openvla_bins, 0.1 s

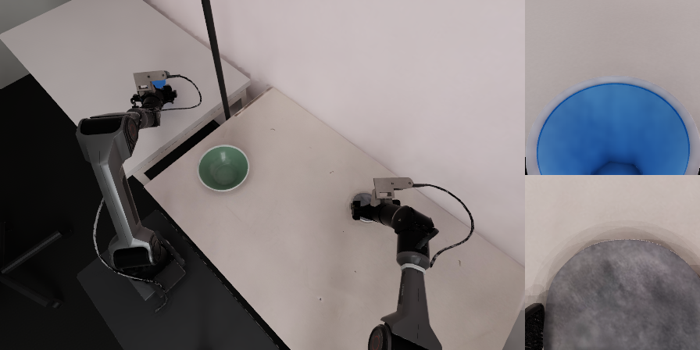R 319 96 768, -1 -5 100, 100 -2 1, 89. L -380 -317 937, -12 -63 77, 99 -12 6, 67. Camera 751, 0 -43 -90

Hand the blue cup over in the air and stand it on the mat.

128 127 126 128 128 128 238 127 128 128 128 128 128 169
